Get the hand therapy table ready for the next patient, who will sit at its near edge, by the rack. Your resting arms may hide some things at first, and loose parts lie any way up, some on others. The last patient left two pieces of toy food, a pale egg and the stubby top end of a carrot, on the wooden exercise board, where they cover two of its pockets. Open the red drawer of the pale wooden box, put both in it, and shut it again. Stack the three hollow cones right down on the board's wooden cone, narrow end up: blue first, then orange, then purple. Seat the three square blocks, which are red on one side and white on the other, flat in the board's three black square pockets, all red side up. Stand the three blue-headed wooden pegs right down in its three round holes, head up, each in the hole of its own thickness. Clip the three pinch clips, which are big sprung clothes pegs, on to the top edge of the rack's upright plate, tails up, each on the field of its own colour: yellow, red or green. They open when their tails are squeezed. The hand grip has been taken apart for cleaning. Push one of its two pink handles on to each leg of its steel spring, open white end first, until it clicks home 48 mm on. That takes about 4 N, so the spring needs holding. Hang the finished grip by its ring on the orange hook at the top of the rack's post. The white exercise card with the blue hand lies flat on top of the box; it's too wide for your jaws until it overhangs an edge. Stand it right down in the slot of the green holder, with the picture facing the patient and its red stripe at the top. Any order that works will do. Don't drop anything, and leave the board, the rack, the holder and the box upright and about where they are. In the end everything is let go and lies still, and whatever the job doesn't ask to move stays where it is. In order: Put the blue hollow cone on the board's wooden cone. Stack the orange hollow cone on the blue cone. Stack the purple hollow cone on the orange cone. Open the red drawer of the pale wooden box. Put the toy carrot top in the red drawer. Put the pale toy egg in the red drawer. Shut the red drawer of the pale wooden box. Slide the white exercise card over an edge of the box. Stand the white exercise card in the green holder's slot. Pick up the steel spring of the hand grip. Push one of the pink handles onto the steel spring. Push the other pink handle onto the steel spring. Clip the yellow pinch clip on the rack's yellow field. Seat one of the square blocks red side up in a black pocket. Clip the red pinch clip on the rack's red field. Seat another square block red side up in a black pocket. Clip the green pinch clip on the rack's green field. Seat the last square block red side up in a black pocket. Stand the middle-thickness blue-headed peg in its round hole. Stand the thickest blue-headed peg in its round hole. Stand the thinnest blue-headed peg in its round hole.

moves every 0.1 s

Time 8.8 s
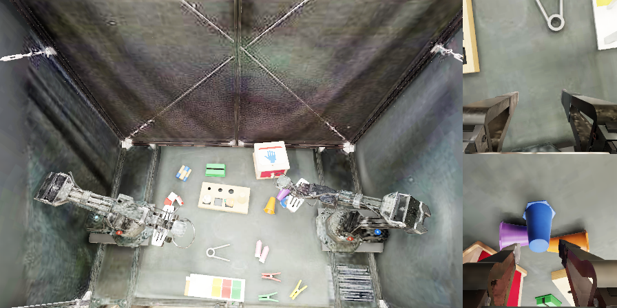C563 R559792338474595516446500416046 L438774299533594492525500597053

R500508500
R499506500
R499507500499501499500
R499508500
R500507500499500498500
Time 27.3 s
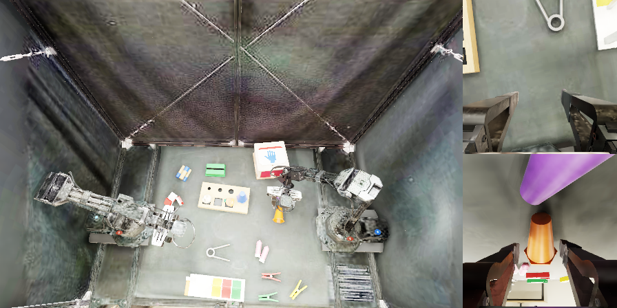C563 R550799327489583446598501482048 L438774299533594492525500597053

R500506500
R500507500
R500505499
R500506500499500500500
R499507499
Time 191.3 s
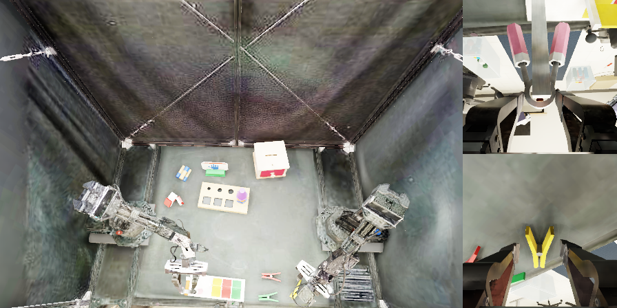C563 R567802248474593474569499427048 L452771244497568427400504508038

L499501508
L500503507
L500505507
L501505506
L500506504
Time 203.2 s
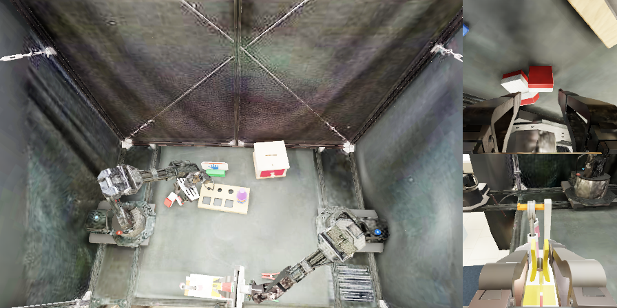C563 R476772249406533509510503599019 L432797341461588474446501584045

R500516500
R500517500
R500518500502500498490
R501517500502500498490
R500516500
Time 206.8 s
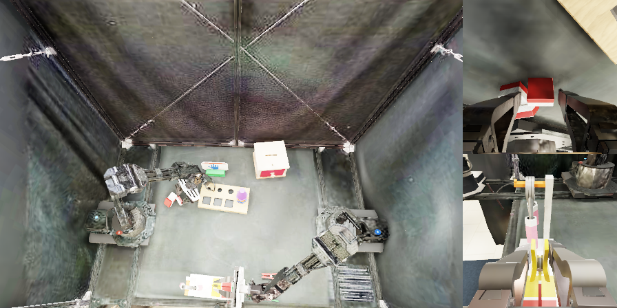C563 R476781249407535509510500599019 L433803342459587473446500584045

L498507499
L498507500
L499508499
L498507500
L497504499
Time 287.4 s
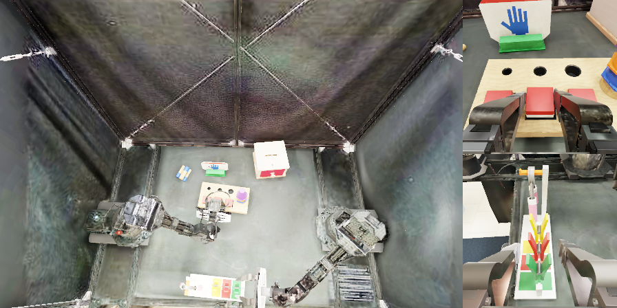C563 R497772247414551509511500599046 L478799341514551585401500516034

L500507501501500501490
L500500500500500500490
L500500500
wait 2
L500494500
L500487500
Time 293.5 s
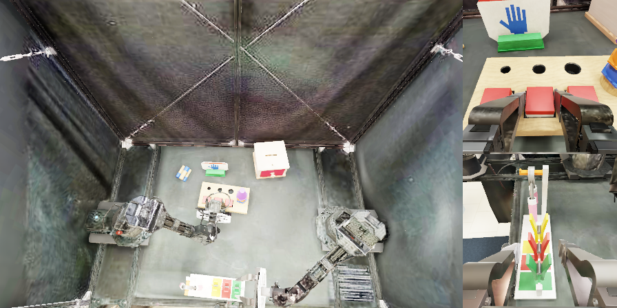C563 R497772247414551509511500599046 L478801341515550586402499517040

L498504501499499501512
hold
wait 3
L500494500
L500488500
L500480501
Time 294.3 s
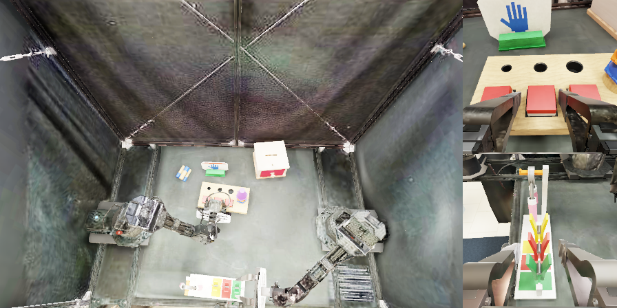C563 R497772247414551509511500599046 L478800341513551585401498517046

L501472501
L488466509498503502486
L476463515496507506486
L467473521495507506492
L465484522496506505500
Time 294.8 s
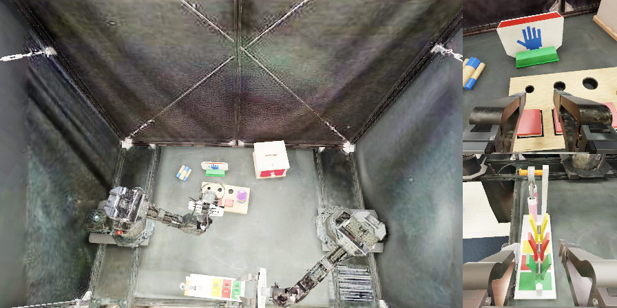C563 R497772247414551509511500599046 L469790347514556582403491523033

L466490520497505504500
L466493519498505504500
L466495519498505503500
L466496520498505503500
L466497521498505504500
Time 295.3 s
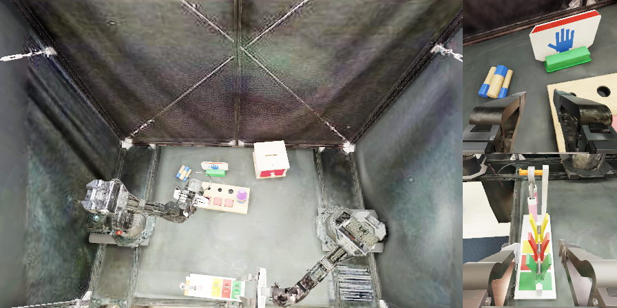C563 R497772247414551509511500599046 L453788356515561578405486529033

L466499521498505504500
L466500520498505504500
L466502519498505504500
L466503519498505505500
L466505518498505505500
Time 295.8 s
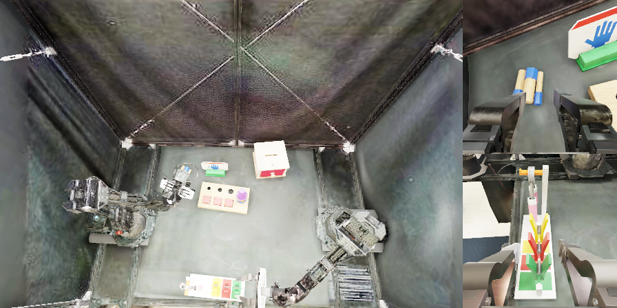C563 R497772247414551509511500599046 L437789366515565575408481535033

L469510515498506506500
L474513511497507506500
L480514508497507506500
L484512506498506505500
L488509505499504504500
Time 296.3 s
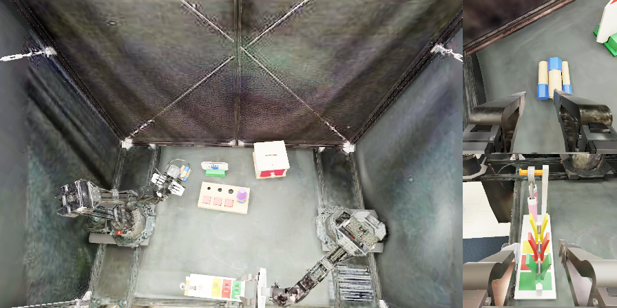C563 R497772247414551509511500599046 L426794371515569571412476542033

L493509501499503503500
L497510499500502502500
L498512497
L499511497
L499509497
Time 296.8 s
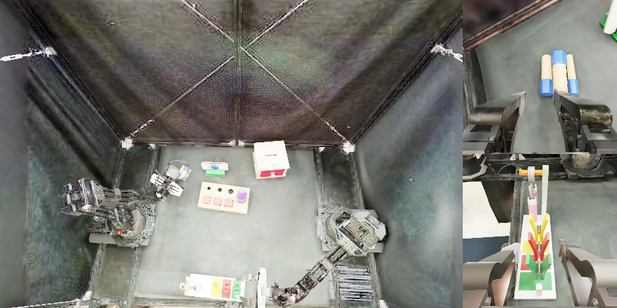C563 R497772247414551509511500599046 L424798371514570570413476542033

L499509497
L500510496
L501507497
L500504497
L501502498
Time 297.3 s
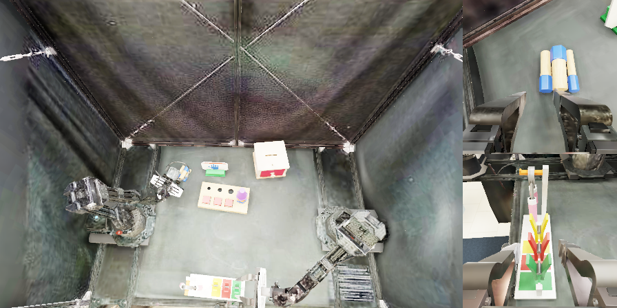C563 R497772247414551509511500599046 L424800370514570570413475543033

L501502498
L501502498
L500502498
L500501498
hold
hold
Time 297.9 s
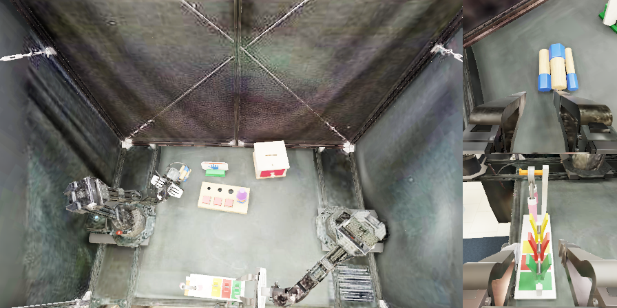C563 R497772247414551509511500599046 L424800370515570570414474543033

hold
hold
L500503500
L500507500
L500506500
L500505500499501501500
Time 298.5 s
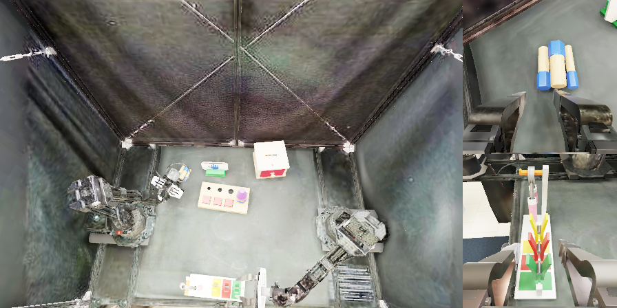C563 R497772247414551509511500599046 L424802370514570570414474543033

L500506500
L500505500
L499506501
L499507501500499501500
L498505501
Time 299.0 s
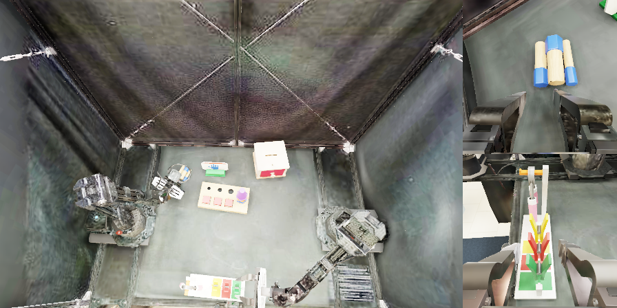C563 R497772247414551509511500599046 L424805369514571569414474544033

L500503504
L503503506
L503502506
L504500508
L506499509
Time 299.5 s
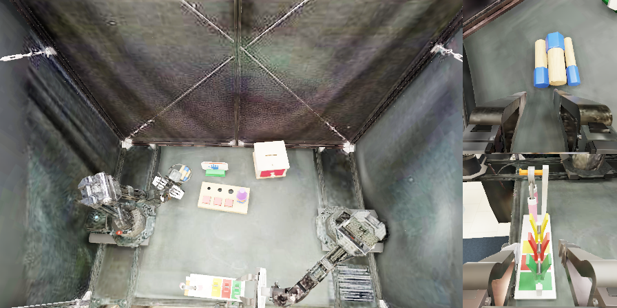C563 R497772247414551509511500599046 L424806371513571569415472545033

L505499509
L506499509
L505500510
L505500509
L500500500500500500500
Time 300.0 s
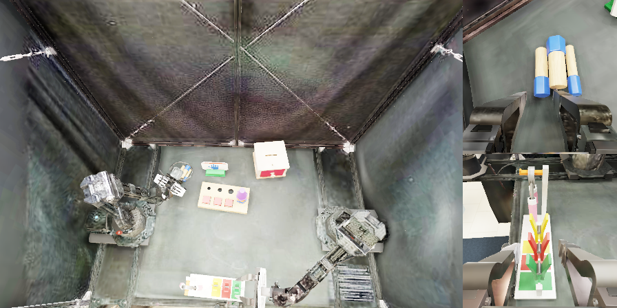C563 R497772247414551509511500599046 L426806373513570570415472544033

L500500500
hold
hold
hold
L499501500499499500467
L500500500500500500467
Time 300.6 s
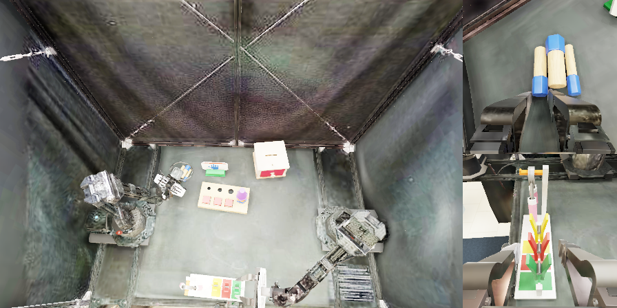C563 R497772247414551509511500599046 L426807373514571569415473545019

L500499501500500500481
L500499501500500500481
L500499501500499500481
hold
hold
hold
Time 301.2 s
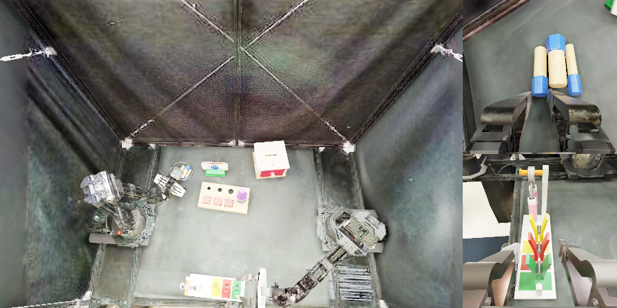C563 R497772247414551509511500599046 L425807373513571569415472544019

hold
hold
hold
hold
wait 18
L500500500500501500514
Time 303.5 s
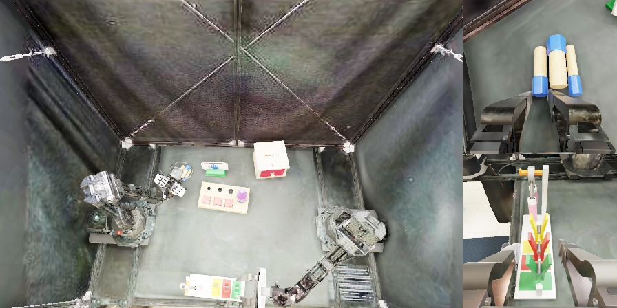C563 R497772247414551509511500599046 L425807373513571570415472544020

L500501499500501500510
L500501499500500500508
hold
L498501499
hold
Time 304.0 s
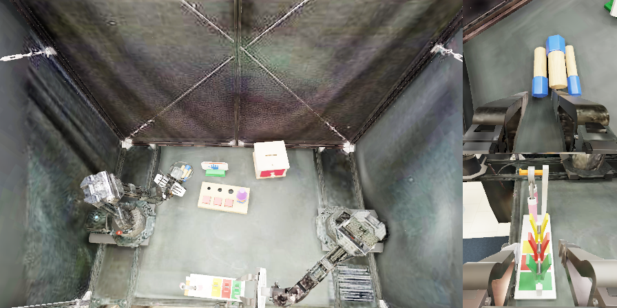C563 R497772247414551509511500599046 L426807373513571570415472544029

L500500503
L501499505
L502499506499499500500
L503499507
L504500507
L504501507
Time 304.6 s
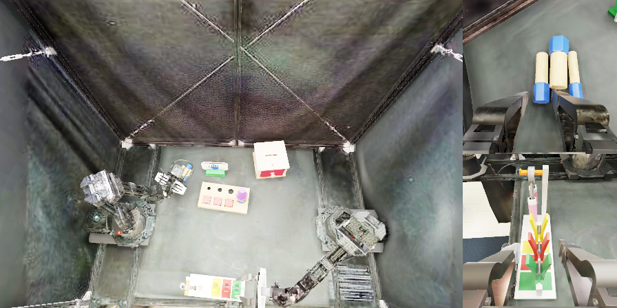C563 R497772247414551509511500599046 L426806376513571569414473543029

L502501504
L502500502
L502500502
L502500502
hold
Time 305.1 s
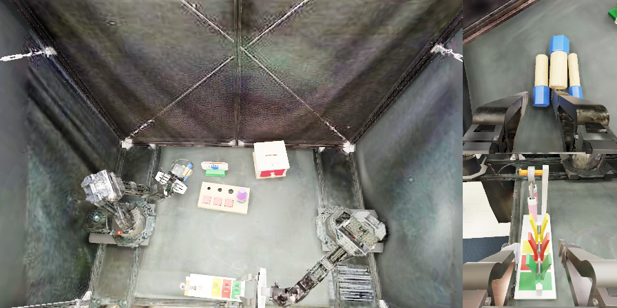C563 R497772247414551509511500599046 L427806376513571569414473543029

hold
hold
hold
hold
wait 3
L499500500500500500471
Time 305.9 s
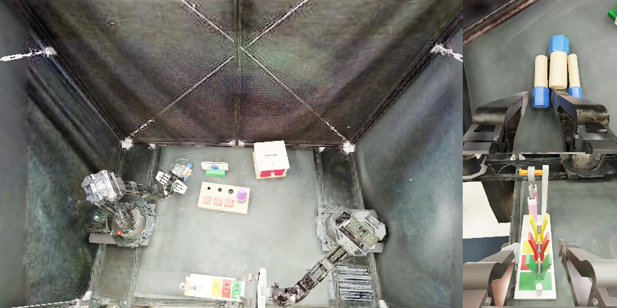C563 R497772247414551509511500599046 L427806377513571569414473544025

L499500500500500500471
L500500500500500500481
L500500499500500500481
L500500499500500500481
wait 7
L500495500
L500490500
L501483500
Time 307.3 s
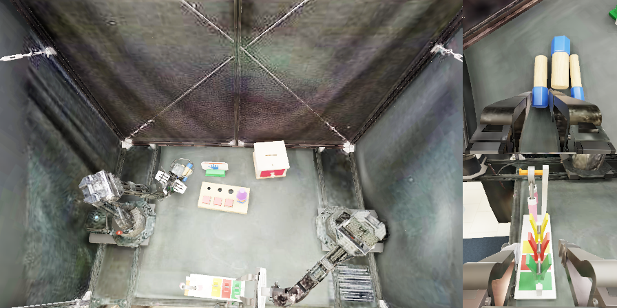C563 R497772247414551509511500599046 L426805377512571569415472544020

L502479500
L503482500497498498490
L505485500493496498490
L505487500490495498490
L505487501490494498490
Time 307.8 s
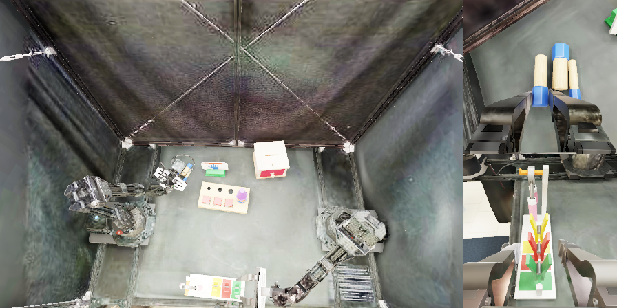C563 R497772247414551509511500599046 L427799376509577563415473545020

L507487500490494498490
L510486499489494498490
L513483498488494498490
L515481498487493497490
L520478496485492497490
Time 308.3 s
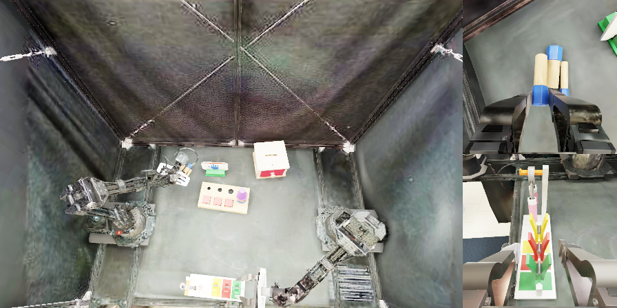C563 R497772247414551509511500599046 L431793374503587548412479543020

L525476495483491498490
L530476493481491499490
L534477492480491499490
L537478491480491499490
L538479491480492500490
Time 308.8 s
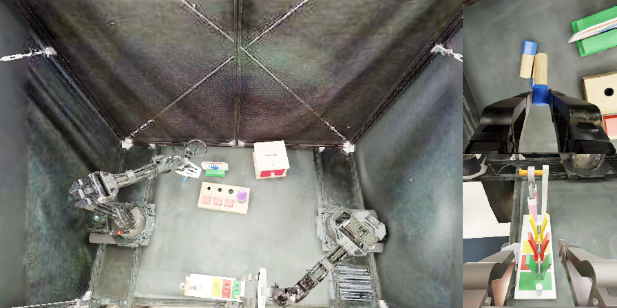C563 R497772247414551509511500599046 L443784369496598520407489536020

L539481490480492500490
L541483490480492500490
L541485491481492500490
L541486491481493500490
L540489491481493500490
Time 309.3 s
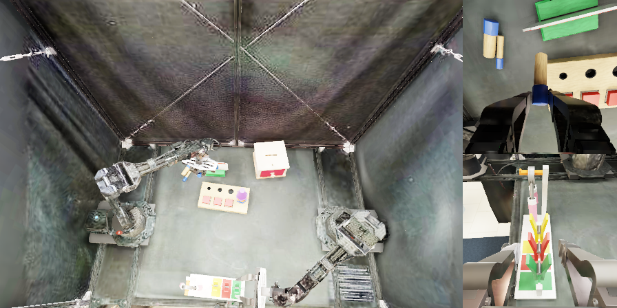C563 R497772247414551509511500599046 L460779363492599488404496528020

L539490491481492499490
L538492491481491499490
L535494492480491499490
L531496494480491500490
L528498495481491500490
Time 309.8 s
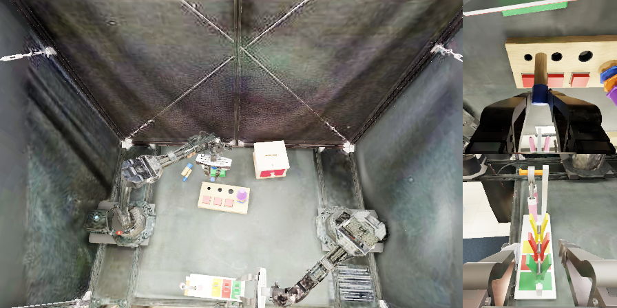C563 R497772247414551509511500599046 L474779357492590456401500517020

L524499496481491500490
L520500496481491499490
L514503498481491499490
L510504499481491500490
L505504501488494499490
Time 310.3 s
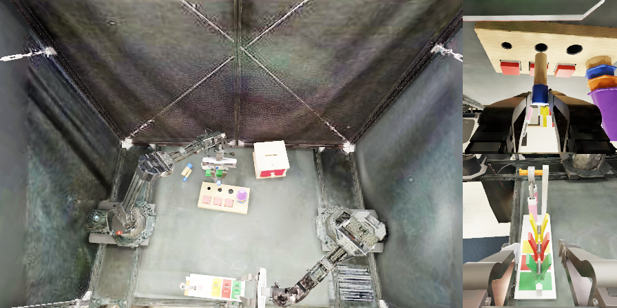C563 R497772247414551509511500599046 L480784354496572431400500506020

L502504502495496498490
L502502502499498498490
L500504500
L499503501
L499503501
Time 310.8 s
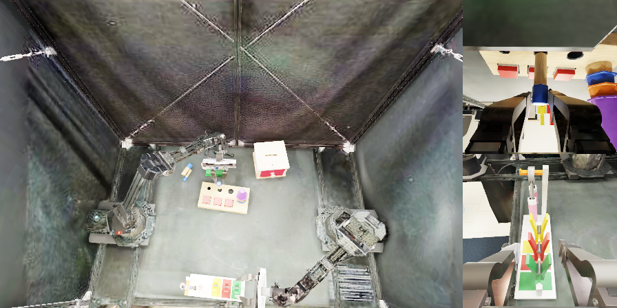C563 R497772247414551509511500599046 L480787354497570429400500504020

L499504501
L499502501
L499499502
L500497501
L500497502
L500497502
L500496502
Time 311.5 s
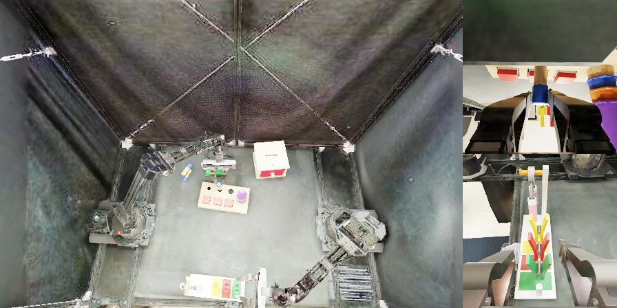C563 R497772247414551509511500599046 L480788354497570429400500504020

L500496502
L500496502
L500496501
L501496500
L501496501
L500496500
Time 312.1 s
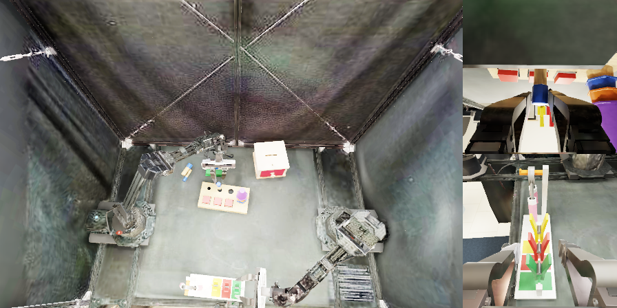C563 R497772247414551509511500599046 L479788354498570429400500503020

L500497501
hold
hold
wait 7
L500503498
L500506497499500501490
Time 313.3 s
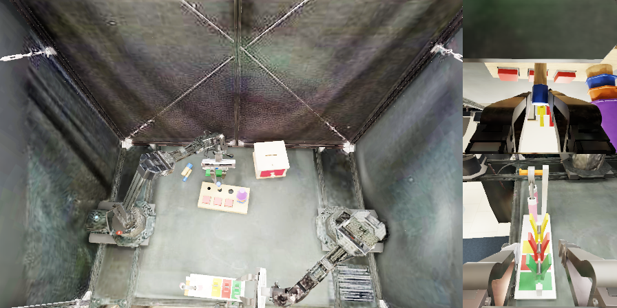C563 R497772247414551509511500599046 L479788354498570429400501503020

L500507496498500502490
L500507496497500502490
L500508496498500502490
L501508497
L500509497
L500508498
L500509497
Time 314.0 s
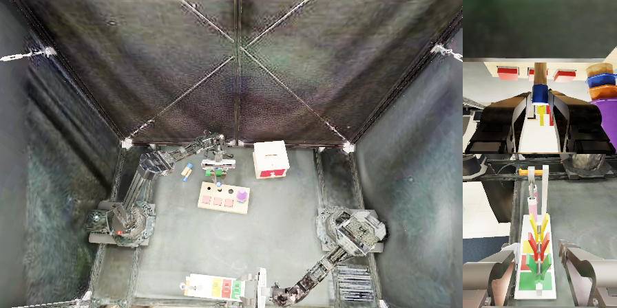C563 R497772247414551509511500599046 L479788354498570428400501503020

L500509497
L500507498
L500504499
L500504499
L500504498
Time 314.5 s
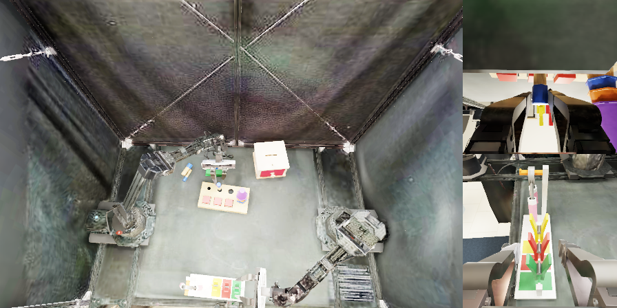C563 R497772247414551509511500599046 L480789354499569427400501502020

L500503499
L500503499
L500503499
L500503499
L500503499
L499504498
L499505498
L499507498
L499511498
L499511498
L500514498
L499517498499501502490
L500517499
L500500500500500500490
L500500500
L500503501
L500503501
L500496501
L500489501
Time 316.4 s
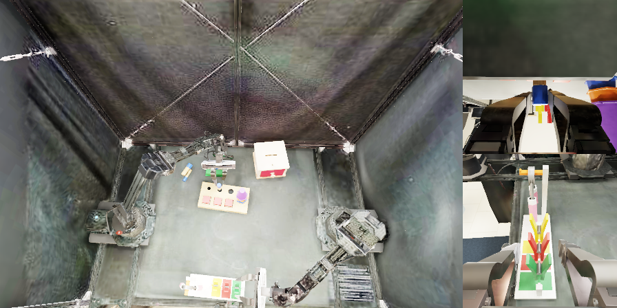C563 R497772247414551509511500599046 L480789353499567426400500502020

L500489501
L501491501
L502492502
L502492502
L502492502
L502492502
L502492501
